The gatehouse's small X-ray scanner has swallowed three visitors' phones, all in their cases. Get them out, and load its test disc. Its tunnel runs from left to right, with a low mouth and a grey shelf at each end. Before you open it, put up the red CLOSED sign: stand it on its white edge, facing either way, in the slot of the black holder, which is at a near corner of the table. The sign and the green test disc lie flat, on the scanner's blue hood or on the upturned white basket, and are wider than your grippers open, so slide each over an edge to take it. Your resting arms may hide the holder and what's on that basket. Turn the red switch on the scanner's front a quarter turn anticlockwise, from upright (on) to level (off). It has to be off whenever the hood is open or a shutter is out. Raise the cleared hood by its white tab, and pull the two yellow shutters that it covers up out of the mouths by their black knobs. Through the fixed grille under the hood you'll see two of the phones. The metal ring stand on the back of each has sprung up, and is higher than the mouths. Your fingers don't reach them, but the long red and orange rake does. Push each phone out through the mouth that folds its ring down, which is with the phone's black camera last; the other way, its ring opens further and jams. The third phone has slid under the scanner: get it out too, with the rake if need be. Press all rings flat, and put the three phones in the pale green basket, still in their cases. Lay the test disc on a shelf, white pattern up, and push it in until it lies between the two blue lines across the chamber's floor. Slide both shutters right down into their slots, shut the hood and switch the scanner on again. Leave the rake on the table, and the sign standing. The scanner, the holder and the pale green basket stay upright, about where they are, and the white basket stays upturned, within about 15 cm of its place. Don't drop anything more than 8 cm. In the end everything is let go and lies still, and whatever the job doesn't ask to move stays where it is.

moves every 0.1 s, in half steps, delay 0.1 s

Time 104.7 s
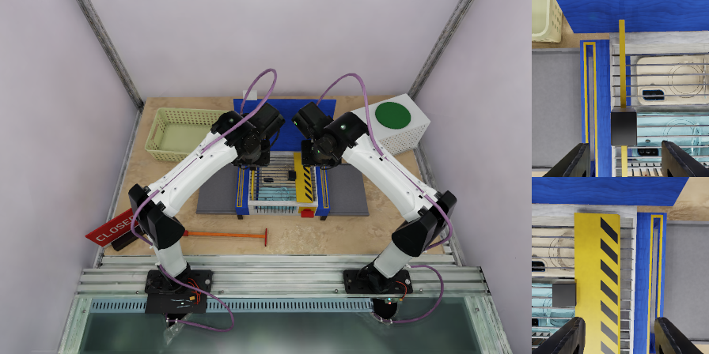C560 R533679367501591541600499501039 L486680367500592540600501499040

R498496500 L500490500
R498496500 L500490500
L500492502
L500494500
L500496500
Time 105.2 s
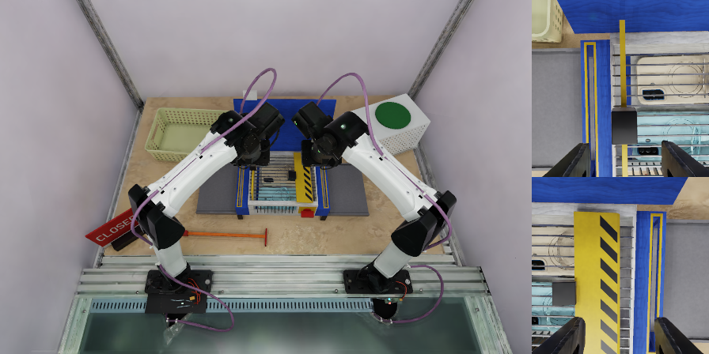C560 R533679367500592540600499501039 L486679367500591541600500499040

L500496500
hold
L500496500
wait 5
R516486496500484500500 L475484491500516500500
R531472493500466500500 L453470482498532500500
R529472491500466500500 L454474480498532500500
R525470484502456502500 L453490472497540503500
R515478476502446502500 L461518464494550508500
R517490474502436500500 L460542460489560513500
